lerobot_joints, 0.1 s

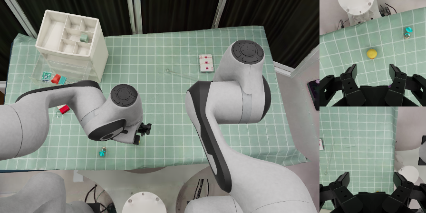R joints 1 -41 0 -153 0 114 46, 335 -244 307, 3 1 -100, -100 1 -3, 85. L joints -87 -25 57 -158 32 139 88, 301 32 141, 0 0 -100, 21 98 0, 62. Camera 1 -46 1161, 36 -2 -93, -2 -100 1
{"right_j1.pos": 0.7, "right_j2.pos": -41.2, "right_j3.pos": -0.1, "right_j4.pos": -153.2, "right_j5.pos": 0.4, "right_j6.pos": 113.6, "right_j7.pos": 46.1, "right_grip.pos": 100, "left_j1.pos": -87.3, "left_j2.pos": -24.8, "left_j3.pos": 56.6, "left_j4.pos": -158.4, "left_j5.pos": 32.5, "left_j6.pos": 139.1, "left_j7.pos": 87.8, "left_grip.pos": 73}

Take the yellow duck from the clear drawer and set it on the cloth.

{"right_j1.pos": 0.7, "right_j2.pos": -41.2, "right_j3.pos": -0.1, "right_j4.pos": -153.2, "right_j5.pos": 0.4, "right_j6.pos": 113.6, "right_j7.pos": 46.1, "right_grip.pos": 100, "left_j1.pos": -87.4, "left_j2.pos": -24.9, "left_j3.pos": 56.5, "left_j4.pos": -158.6, "left_j5.pos": 32.6, "left_j6.pos": 139.2, "left_j7.pos": 87.5, "left_grip.pos": 73}
